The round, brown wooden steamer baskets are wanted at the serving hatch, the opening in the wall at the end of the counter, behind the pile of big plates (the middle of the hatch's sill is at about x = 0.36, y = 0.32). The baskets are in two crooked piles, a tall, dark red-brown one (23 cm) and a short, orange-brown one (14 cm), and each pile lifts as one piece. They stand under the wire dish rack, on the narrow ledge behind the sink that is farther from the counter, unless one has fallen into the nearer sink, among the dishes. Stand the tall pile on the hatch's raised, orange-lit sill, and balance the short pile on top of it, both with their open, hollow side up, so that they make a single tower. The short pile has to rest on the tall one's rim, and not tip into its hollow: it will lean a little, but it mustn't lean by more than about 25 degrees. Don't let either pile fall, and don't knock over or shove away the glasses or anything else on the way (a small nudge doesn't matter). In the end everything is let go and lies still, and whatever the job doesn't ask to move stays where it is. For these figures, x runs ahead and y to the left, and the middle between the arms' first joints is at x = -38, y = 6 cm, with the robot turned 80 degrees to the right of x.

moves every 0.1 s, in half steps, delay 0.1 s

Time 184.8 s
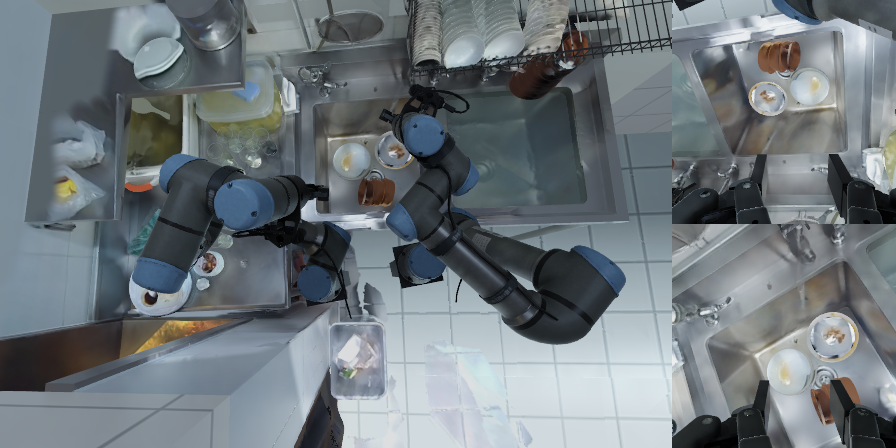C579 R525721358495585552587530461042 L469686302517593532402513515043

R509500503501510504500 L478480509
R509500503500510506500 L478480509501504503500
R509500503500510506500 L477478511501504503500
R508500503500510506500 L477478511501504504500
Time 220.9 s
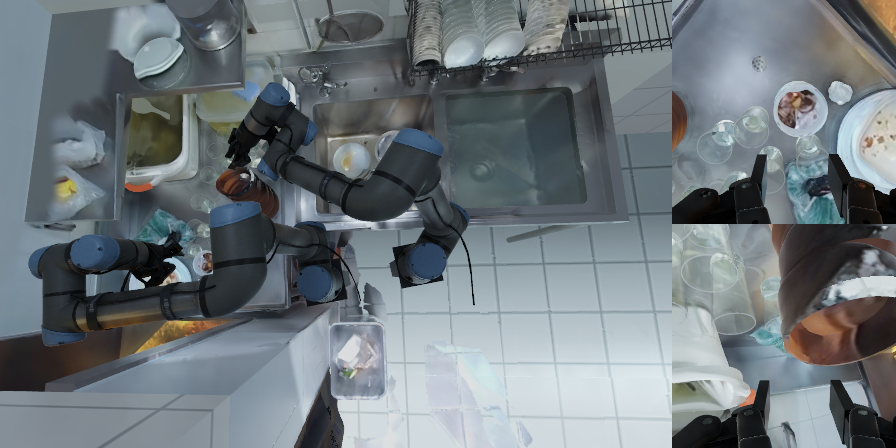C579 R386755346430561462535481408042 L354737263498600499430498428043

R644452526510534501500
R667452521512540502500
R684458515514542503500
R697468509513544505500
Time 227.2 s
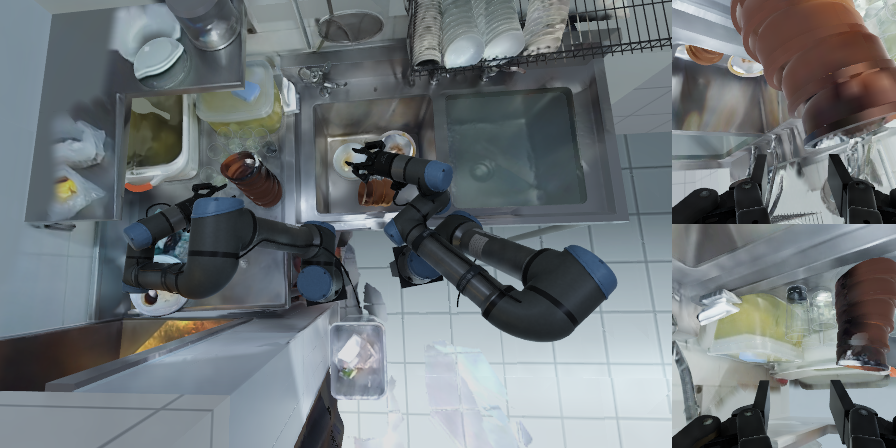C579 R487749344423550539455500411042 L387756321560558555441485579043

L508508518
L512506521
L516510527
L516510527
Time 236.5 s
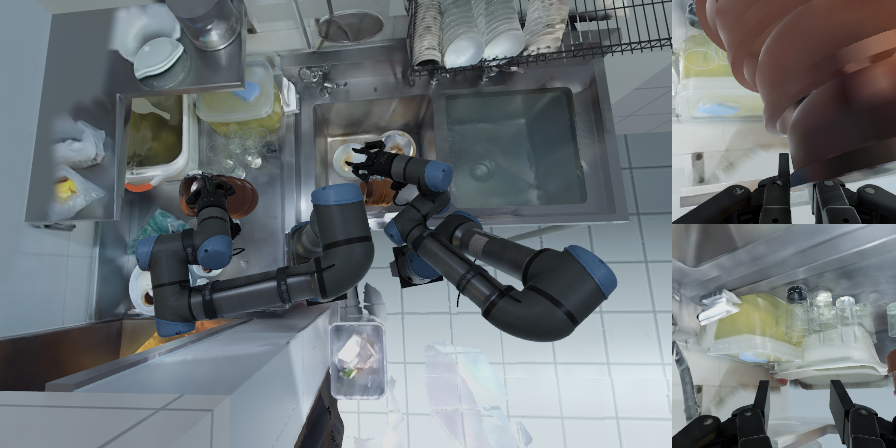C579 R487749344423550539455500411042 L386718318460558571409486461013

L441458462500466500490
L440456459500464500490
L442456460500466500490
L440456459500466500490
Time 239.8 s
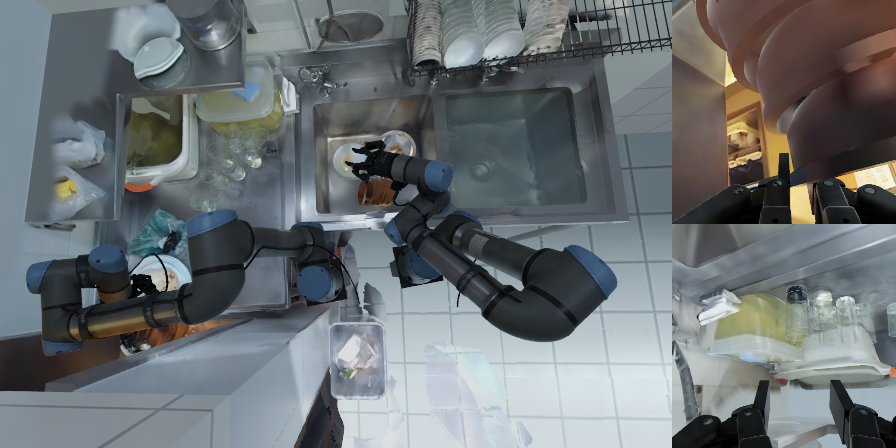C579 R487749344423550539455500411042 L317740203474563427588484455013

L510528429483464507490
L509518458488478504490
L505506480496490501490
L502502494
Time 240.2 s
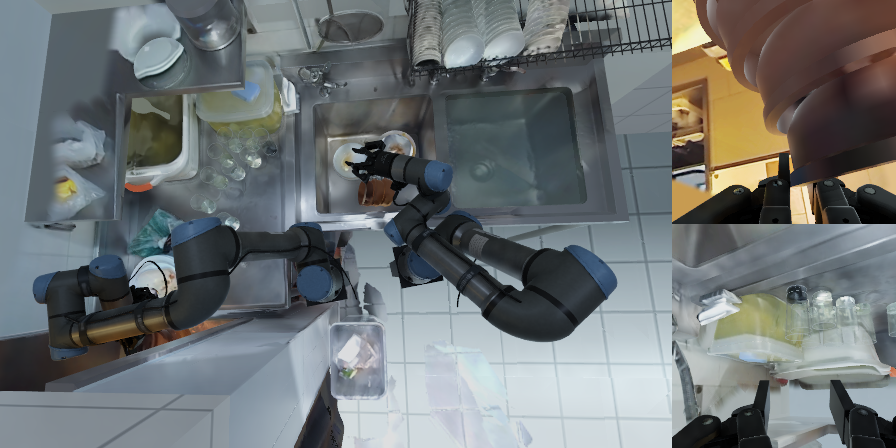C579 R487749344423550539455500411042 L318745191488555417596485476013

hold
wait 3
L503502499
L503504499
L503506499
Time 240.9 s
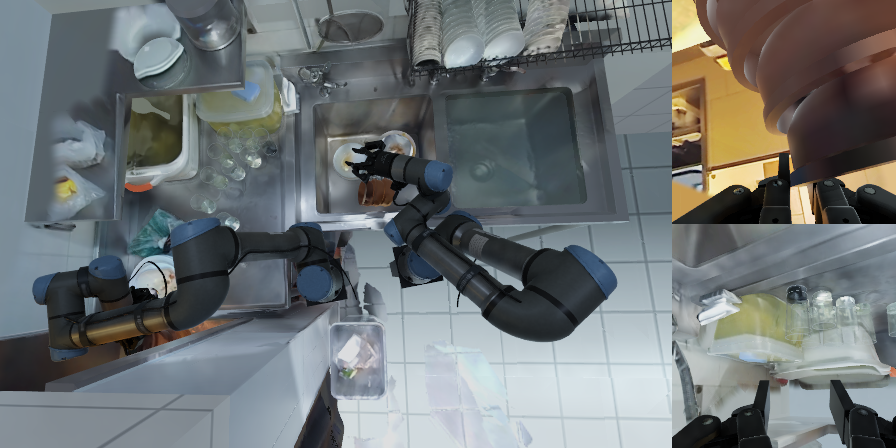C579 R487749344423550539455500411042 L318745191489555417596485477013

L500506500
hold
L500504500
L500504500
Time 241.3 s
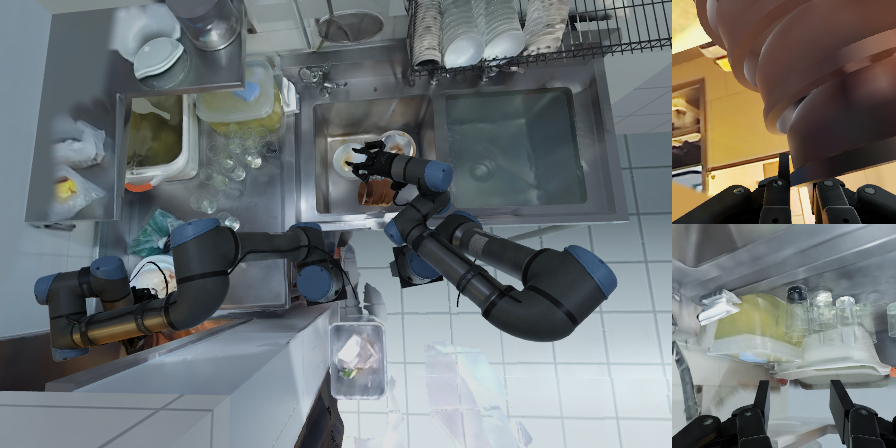C579 R487749344423550539455500411042 L318746191489555417596485477013

L500506500
L500506500
L500506500
L500504500
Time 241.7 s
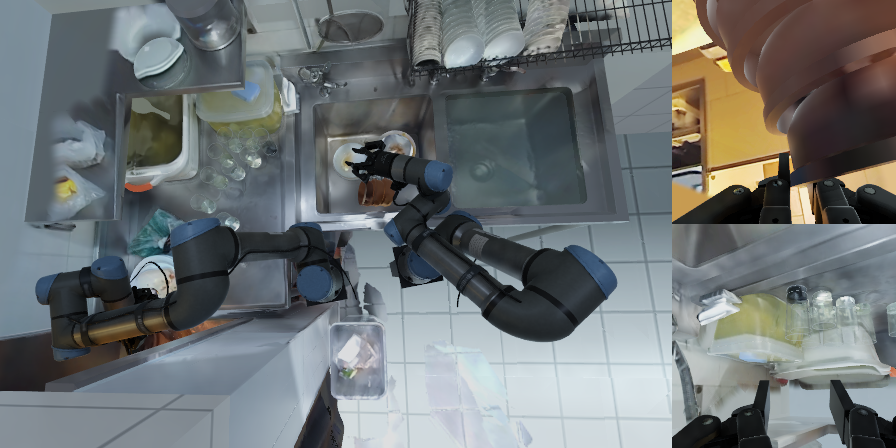C579 R487749344423550539455500411042 L318747191489555417596485477013

L500506500
L502506501
L500506500
hold
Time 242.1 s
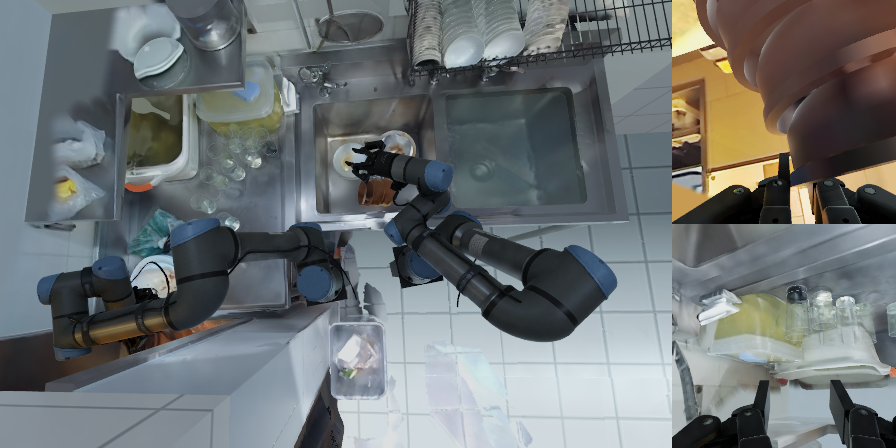C579 R487749344423550539455500411042 L318748191489555417596485477013

L500502500
L500504500
L500506500
L500506500
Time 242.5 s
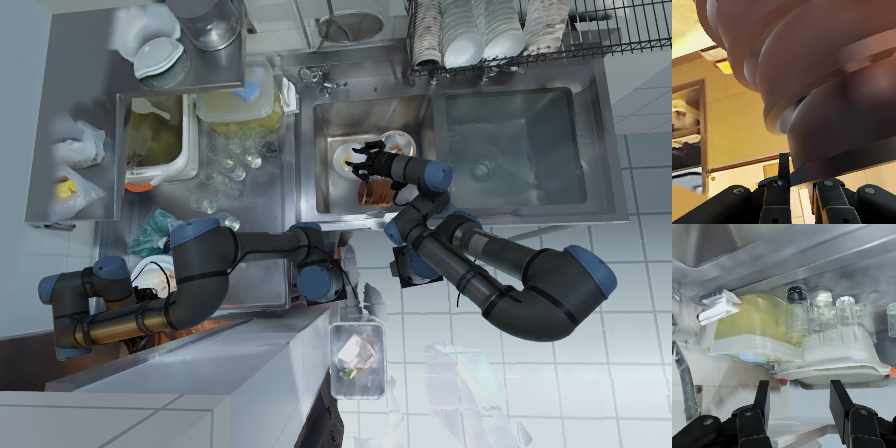C579 R487749344423550539455500411042 L318748191489555417596485477013

L500504500
L500504500
L500504500
L500506500
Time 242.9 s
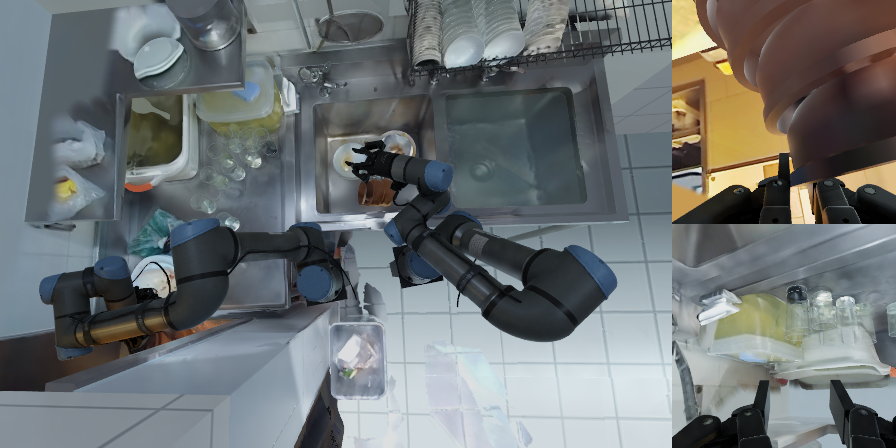C579 R487749344423550539455500411042 L318749191489555417596485477013

L500506500
L500504500
L500504500
L500504500
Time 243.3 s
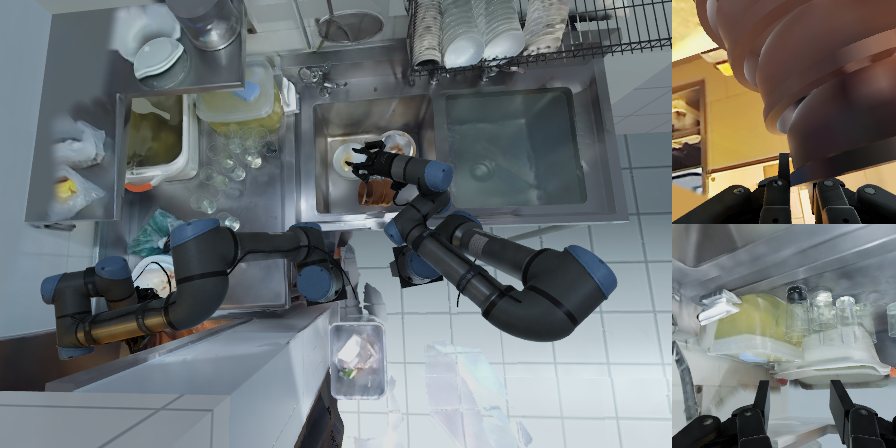C579 R487749344423550539455500411042 L318750191489555417596485477013

L500506500
L500506500
L502506501
L500506500
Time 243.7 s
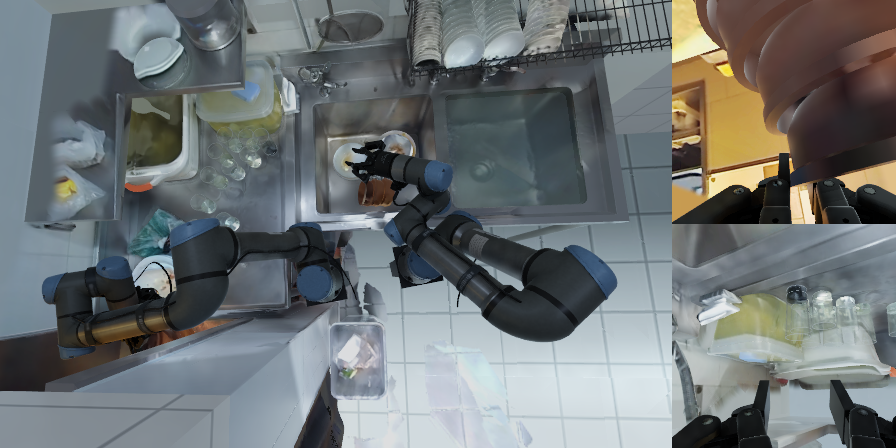C579 R487749344423550539455500411042 L318751191489555417596485477013

L500506500
L500506500
hold
hold
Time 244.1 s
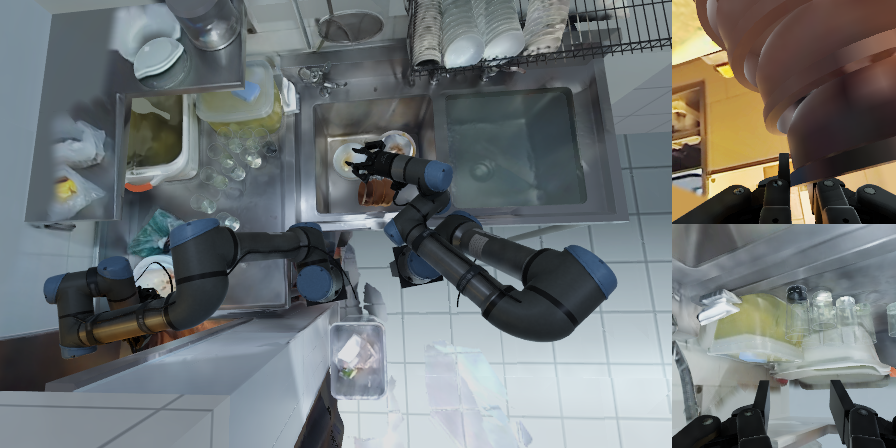C579 R487749344423550539455500411042 L318752191489555417596485477013

L500504500
L500506500
L500508500
L500500500
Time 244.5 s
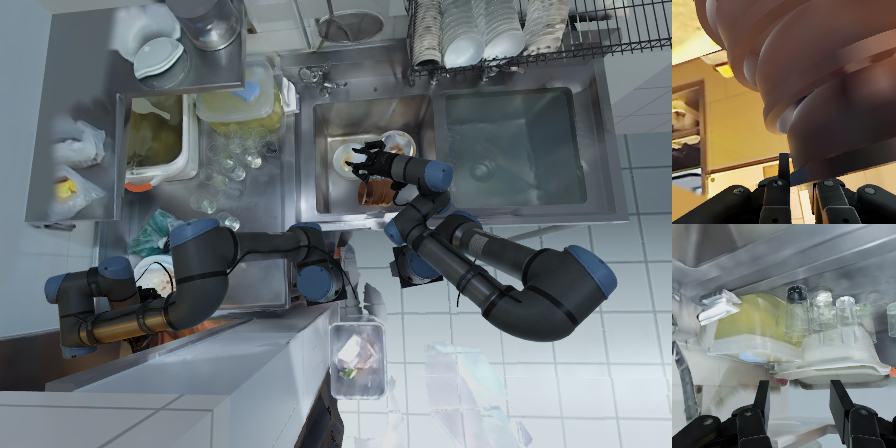C579 R487749344423550539455500411042 L318752191489555417596485477013

hold
L500498500
hold
L500498500500500500530
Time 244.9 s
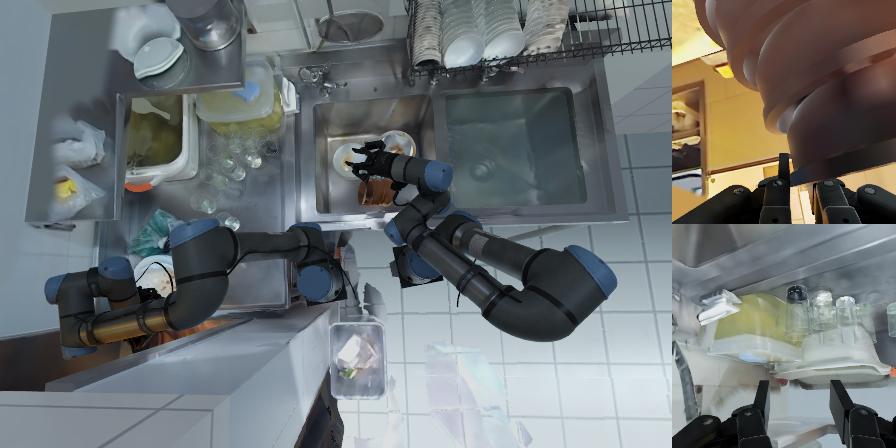C579 R487749344423550539455500411042 L318752191489555417596485477013

L500498500500500500530
L500496500500500500530
L500498500499500502522
L500498500499500502510
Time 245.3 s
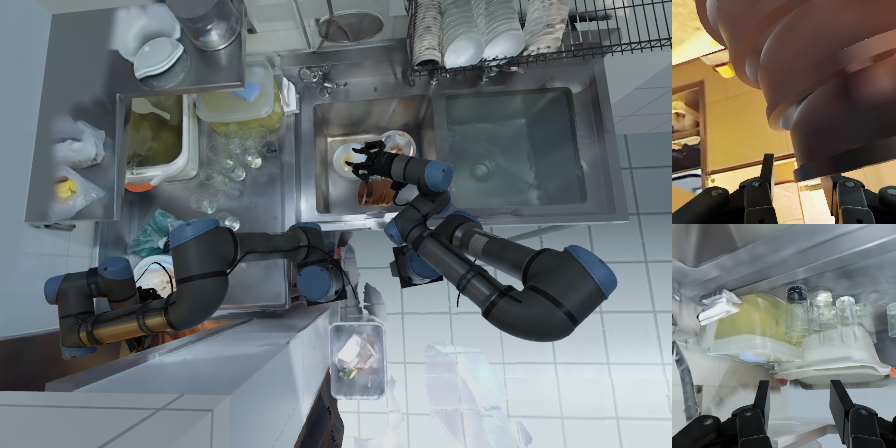C579 R487749344423550539455500411042 L318752191489555417596485477038

L500498500
L500474506
L500452511
L501436515
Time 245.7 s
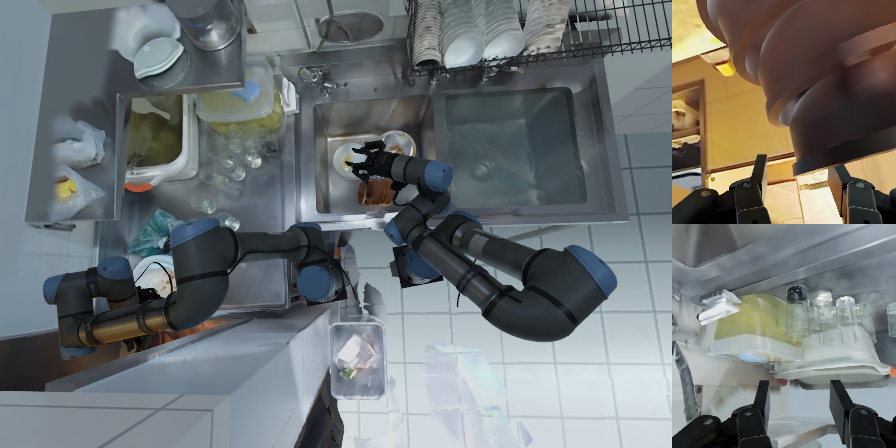C579 R487749344423550539455500411042 L319750191489555417596485477043

L503434514
L503456510
L501480504
hold
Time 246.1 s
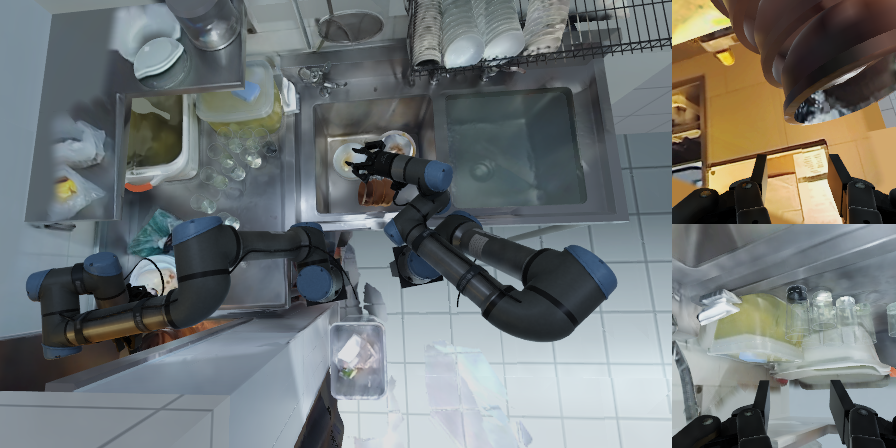C579 R487749344423550539455500411042 L319740193489555417596485477043

hold
L499500502501500498500
L500502506502504494500
L501506515505512487500
L504510525507518479500
L509510533512524472500
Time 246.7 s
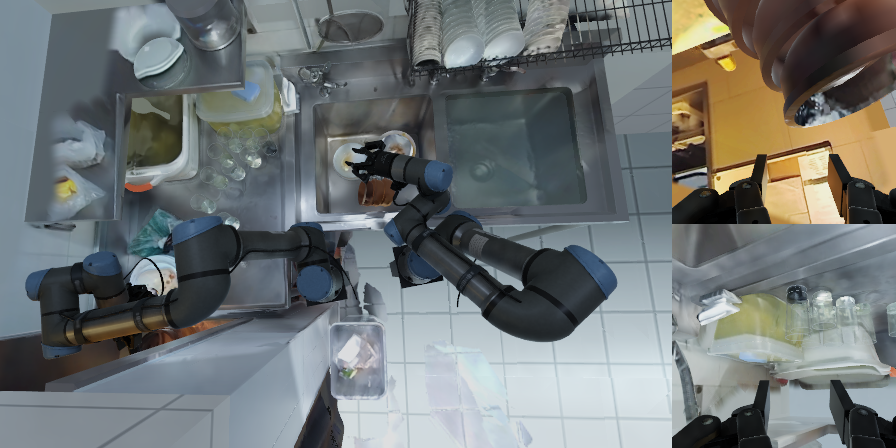C579 R487749344423550539455500411042 L319740195488557418594481473043

L512510538514530467500
L514510545515536463500
L517512553516540461500
L523512561519544458500
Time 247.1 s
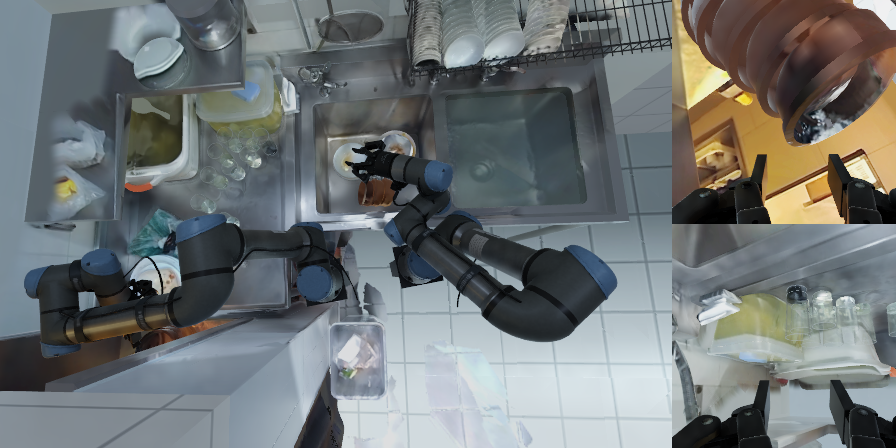C579 R487749344423550539455500411042 L321742202486566426581465453043

L527512567520550456500
L531510573521554454500
L536508579522558457500
L540506584524560458500
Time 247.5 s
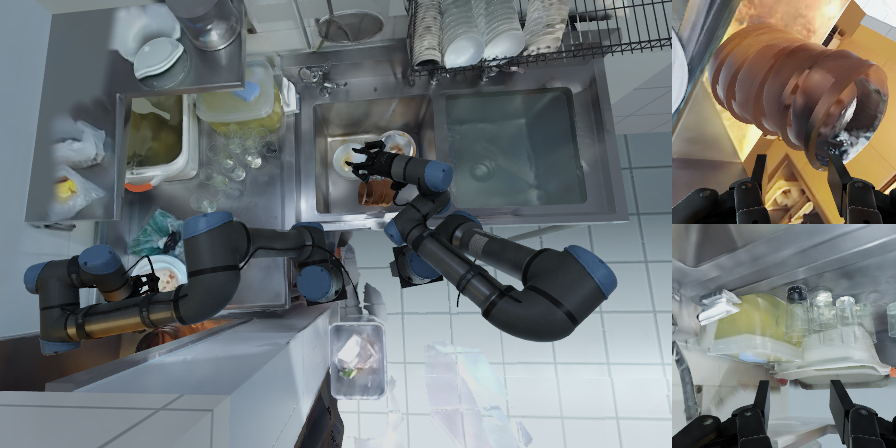C579 R487749344423550539455500411042 L326744214485579440551454427043

L543504588525562460500
L546500591524562462500
L549496590525562465500
L550492590524562468500
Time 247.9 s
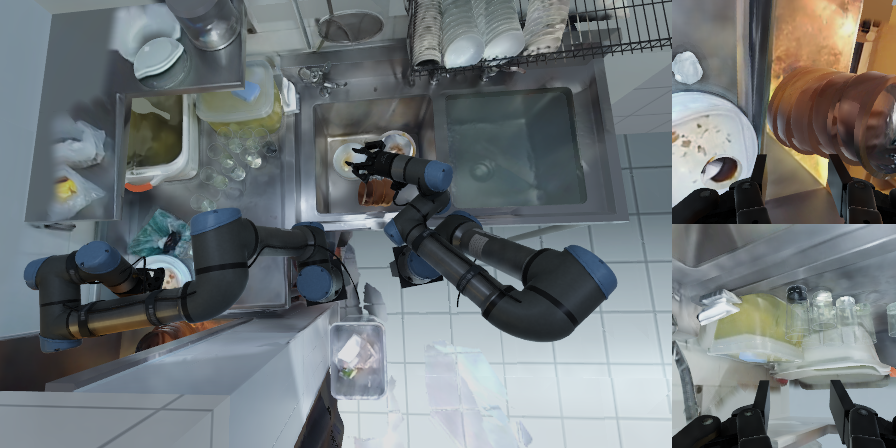C579 R487749344423550539455500411042 L334745230487590459507460409043

L551490588525562471500
L552486587524560475500
L551484582525556479500
L549482577523550483500
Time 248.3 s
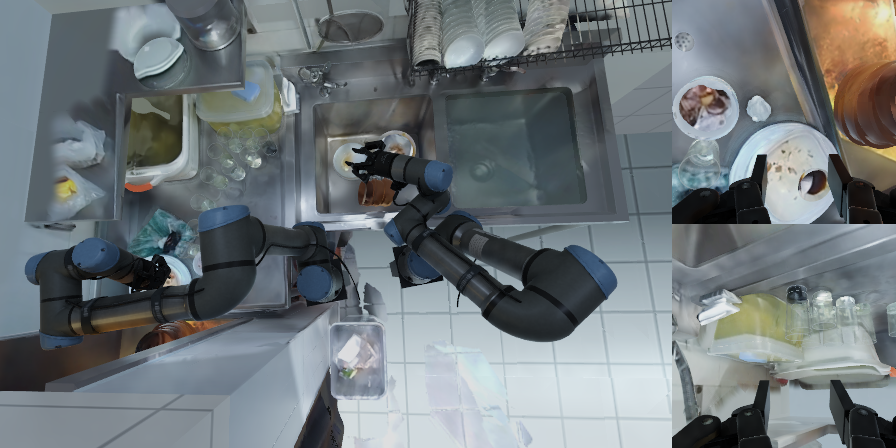C579 R487749344423550539455500411042 L343742245492597478465476409043

L545482571522546487500
L539482563519542488500
L534484553518536492500
L528486542515528495500
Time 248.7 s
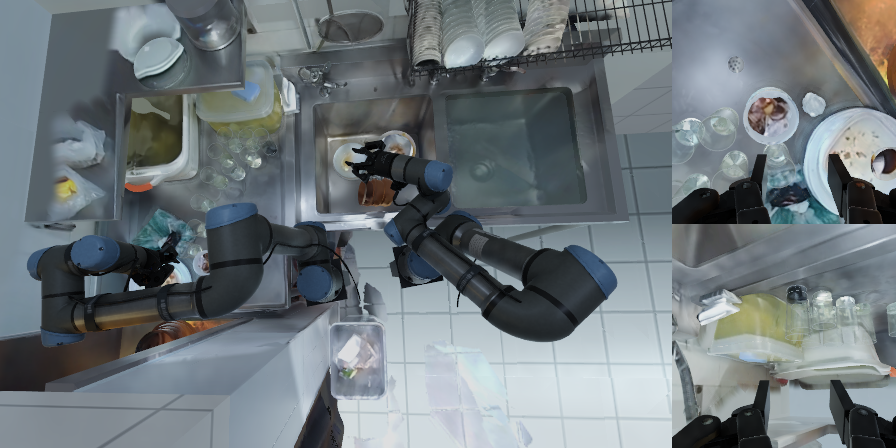C579 R487749344423550539455500411042 L351739258496600493439492421043

L521490531511520498500
L513494517507512498500
L507498509
hold
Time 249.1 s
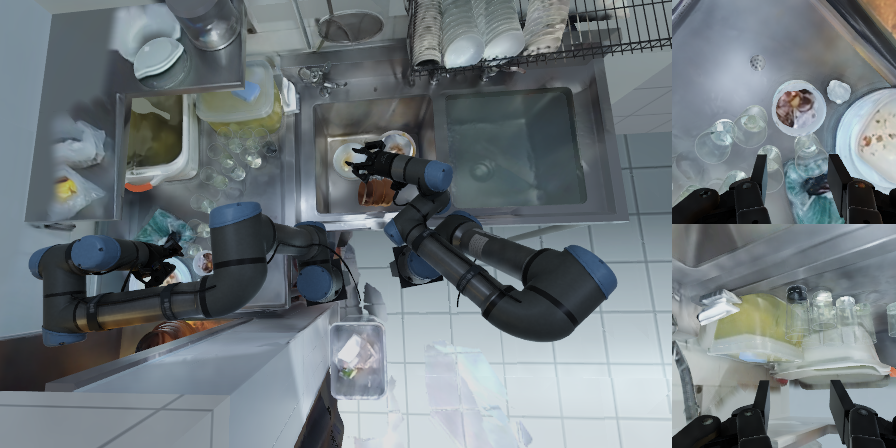C579 R487749344423550539455500411042 L354737263498600500430498429043

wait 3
R497506503499500497500
R491520514497498490500
R482542527496494482500
R474566542494490470500
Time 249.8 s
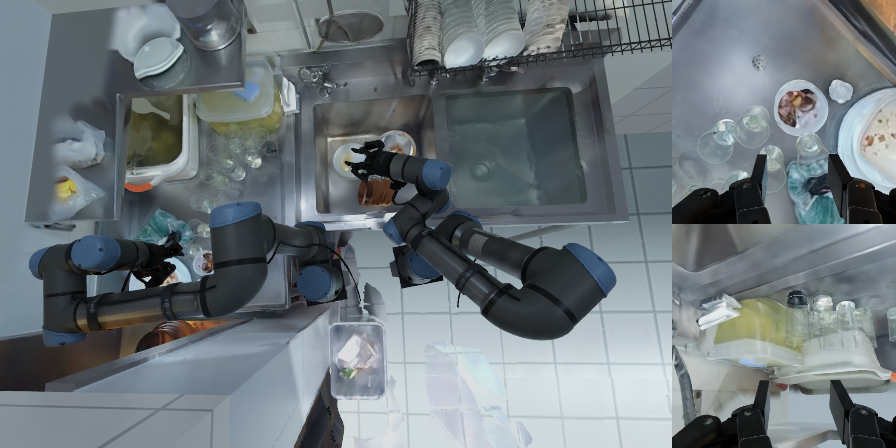C579 R486751345424553538455500411042 L354737263498600500430498429043

R469590551490486462500
R466612558486484455500
R468636559481478451500
R473654556478472448500
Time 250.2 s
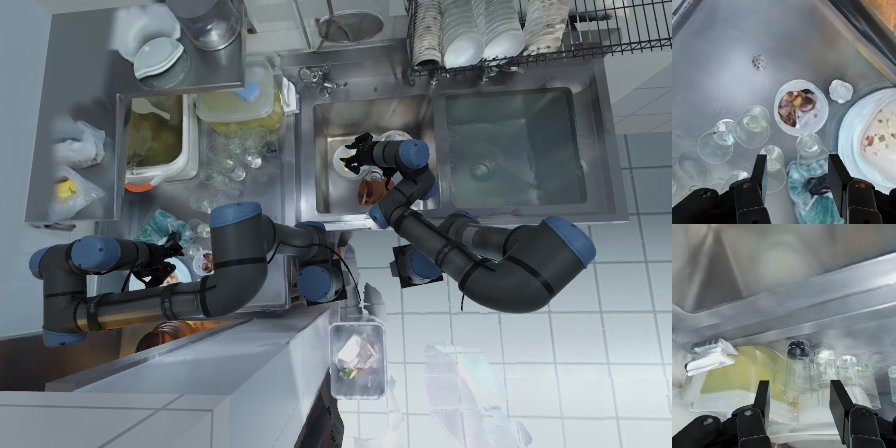C579 R481768355437572527464504407042 L354737263498600500430499429043

R482672551473468446500
R491686542470464447500
R503696529465462449500
R516698514461460454500
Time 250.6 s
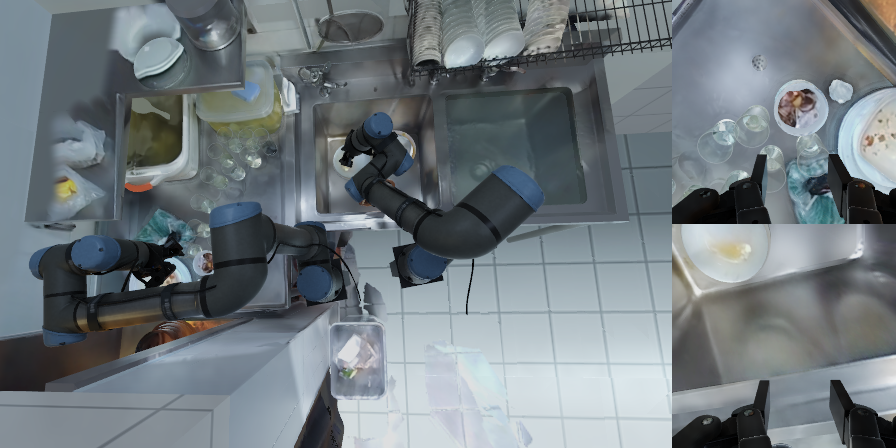C579 R478800363462592502484496401042 L354737263498600500430498429043

R525696501458458457500
R536690489456460463500
R542678479455460467500
R549662471454466473500
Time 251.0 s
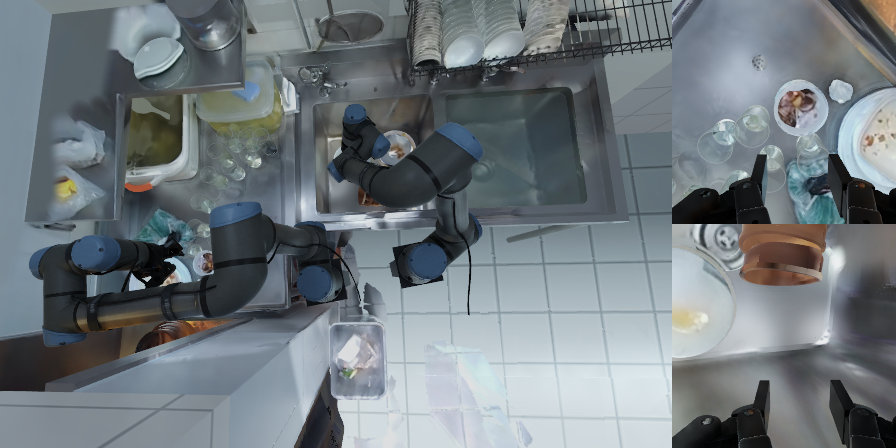C579 R482835363490595471506471404042 L354737263498600500430498429043

R549642464457468478500
R547620464461474484500
R541596468468478489500
R533570474476486491500
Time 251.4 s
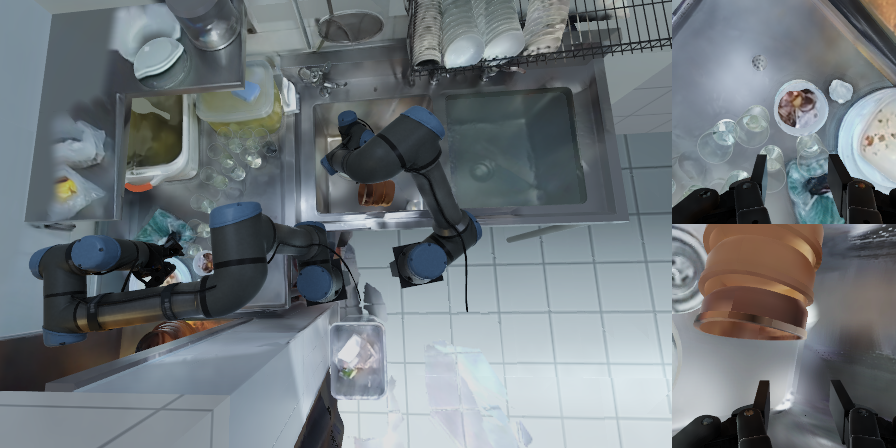C579 R491860357511584447518446418042 L354737263498600500430498429043

R521542482485492495500
R509518493492496497500
R503504499
hold
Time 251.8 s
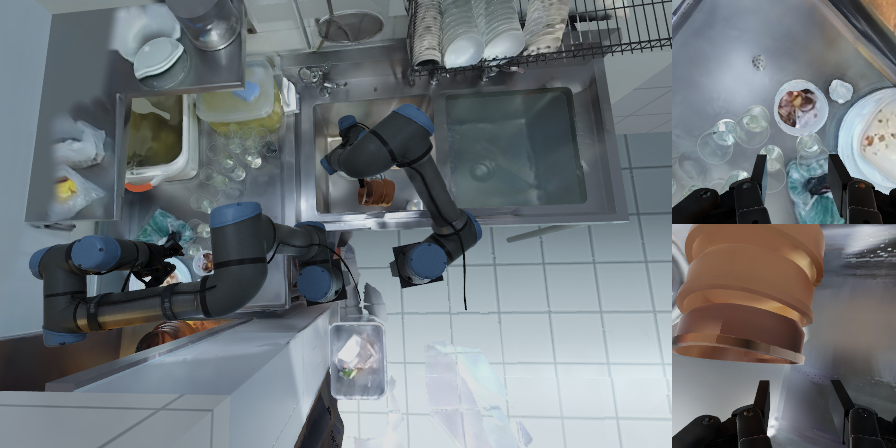C579 R494867354516578440520438424042 L354737263498600500430498429043

hold
hold
R503510492
R505520485500502500500
R506526477
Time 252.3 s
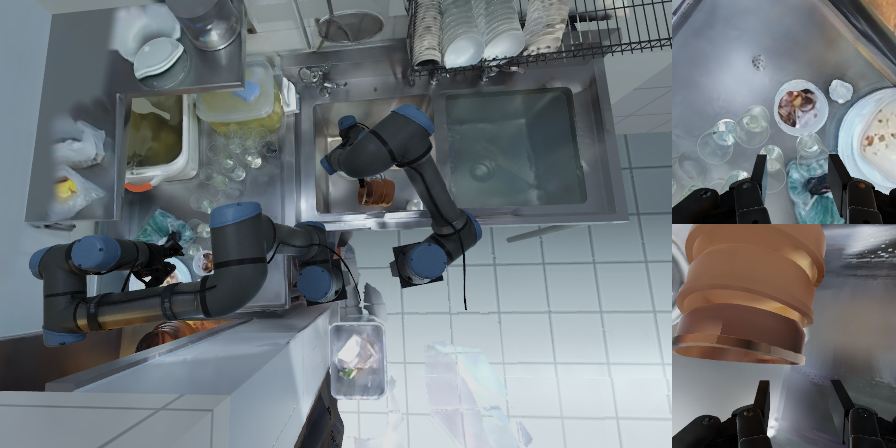C579 R495868353516578440520438424042 L354737263498600500430498429043

R506524477499502497500
R503520480
R505522480
R506524479498502499500
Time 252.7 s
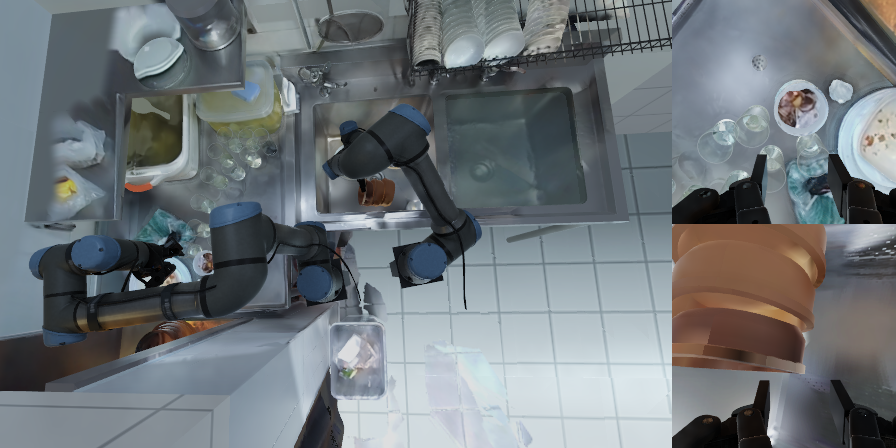C579 R496872350516578440519437424042 L354737263498600500430498429043

R506526477
R504524478
R503520480498502499500
R505518480
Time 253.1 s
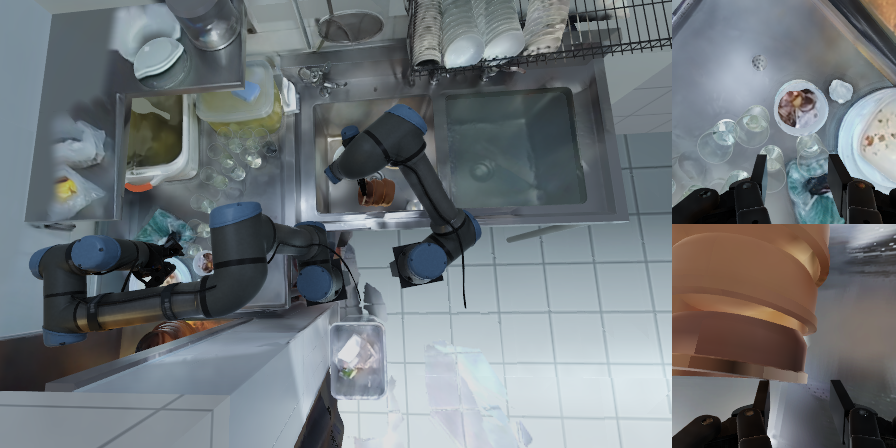C579 R497876346516577439518437425042 L354737263498600500430498429043

R504518484
R505518485
R503516486
R503514486
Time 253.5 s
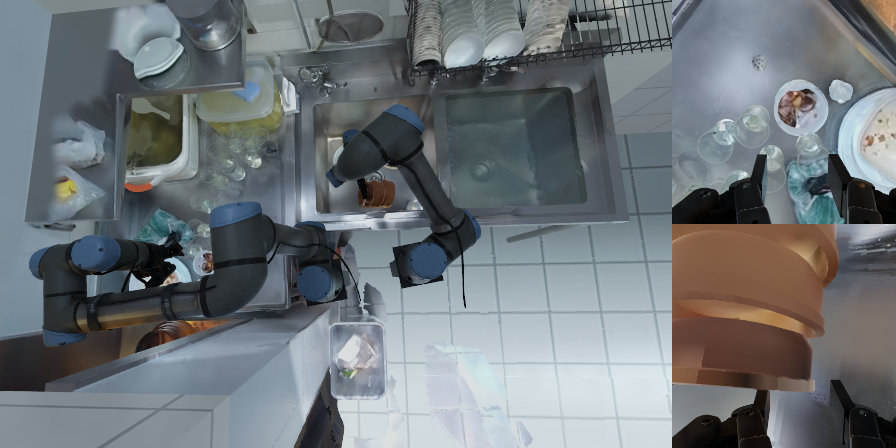C579 R497880343516577438517436425042 L354737263498600500430498429043

R502512488
R501512490
R503510491
R501510492
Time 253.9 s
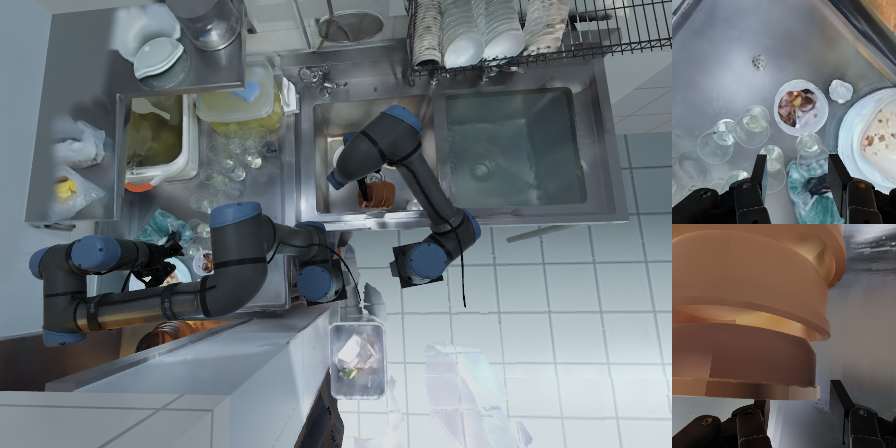C579 R498882342516577438517436425042 L354737263498600500430498429043

R503508492
R501508492
R503506492
R500506494
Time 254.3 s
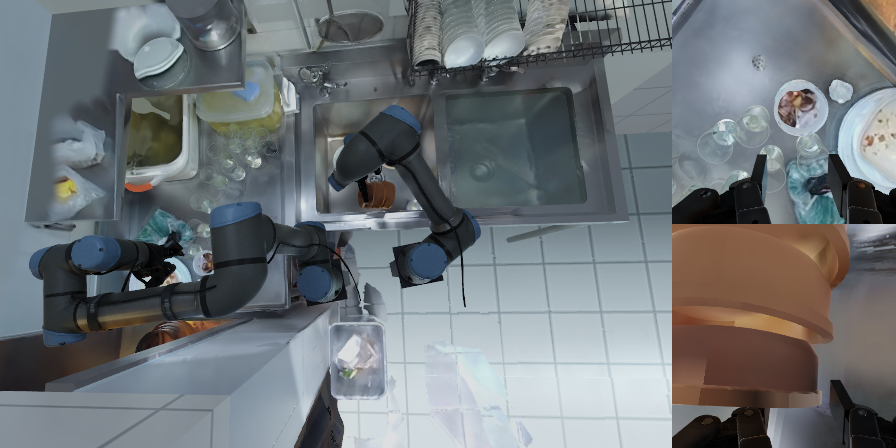C579 R498883340516577438517436425042 L354737263498600500430498429043

R501506496
R499506496
R501504496
R502504494
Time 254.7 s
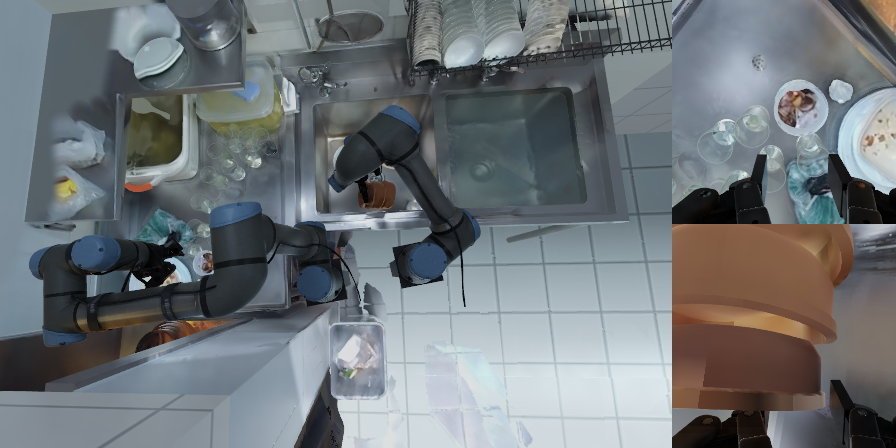C579 R498884340516577438517436425042 L354737263498600500430498429043

R502504494
R500504494
R499504496
R499504496
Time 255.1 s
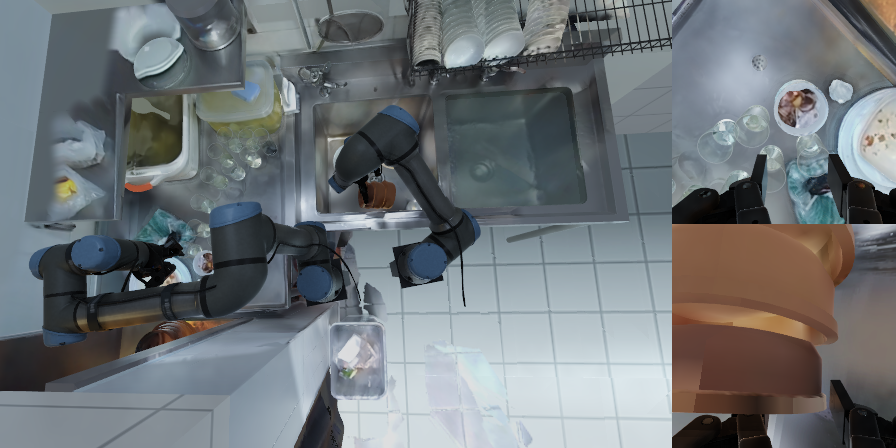C579 R498885339516577438517436425042 L354737263498600500430498429043

R501506496
R502506494
R502506494
R501504496
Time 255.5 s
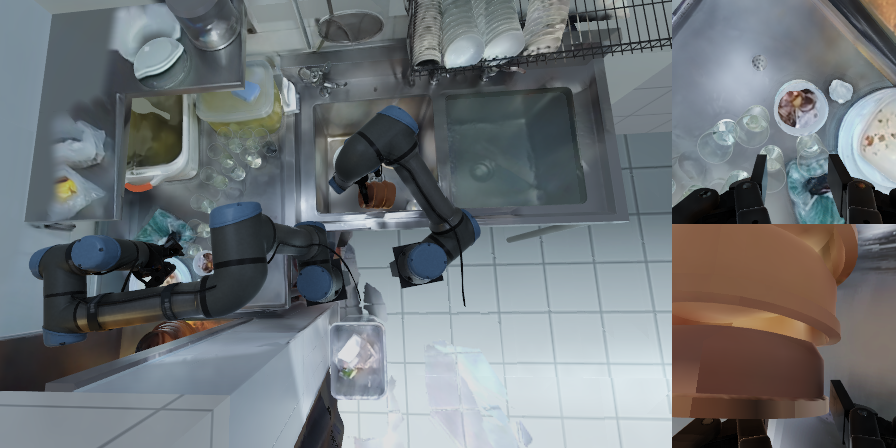C579 R499886338516577438517436425042 L354737263498600500430498429043

R499502497500500500460
R499500497500500500460
R499500497500500500460
R500500500500500500475
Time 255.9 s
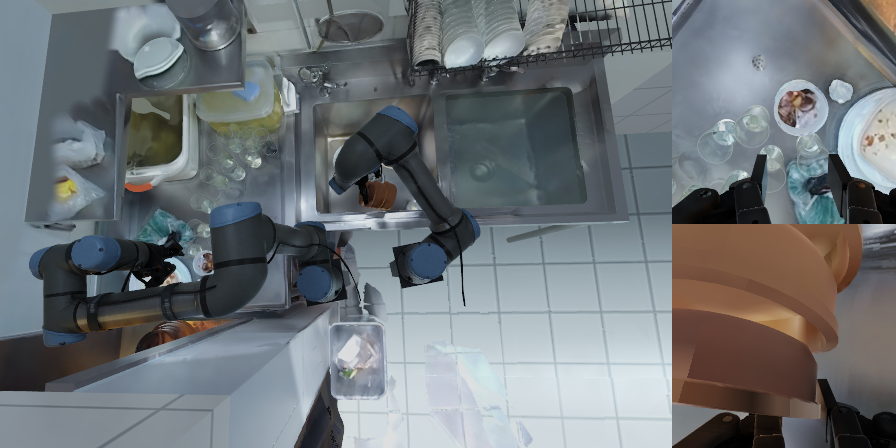C579 R499886338516577438517436425019 L354737263498600500430498429043

R500500500500500500486
R500500500500500500486
R500500500500500500486
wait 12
R504494499502498505490
R507488498505498510490
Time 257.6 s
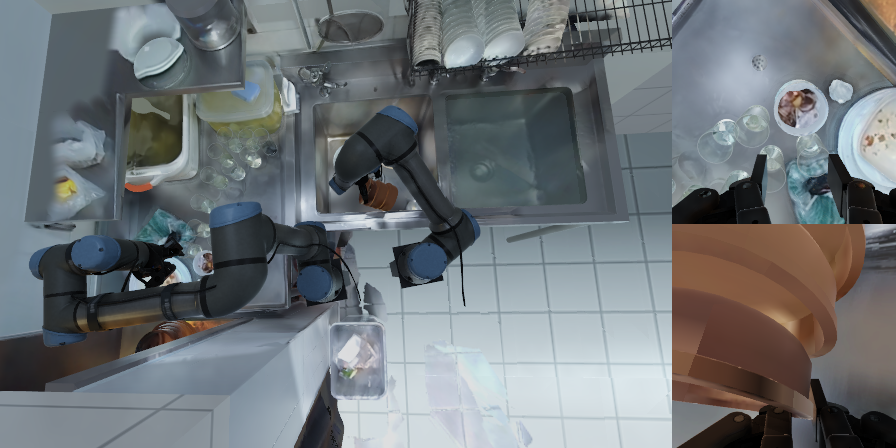C579 R499886338516577438517436425014 L354737263498600500430498429043

R515480499510496520490
R518476498511498527490
R524474498514496533490
R525472496513496534490
